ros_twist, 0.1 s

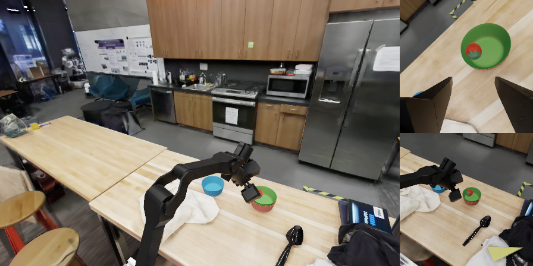R 516 -133 160, 61 -12 -79, -58 -74 -33, 53. Camera -122 -311 723, 77 47 -44, 50 -86 -5

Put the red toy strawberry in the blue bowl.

twist: {linear: {x: 0.131, y: -0.110, z: -0.130}, angular: {x: 0.38, y: 0.12, z: -0.54}}
gripper: {position: 0.050}
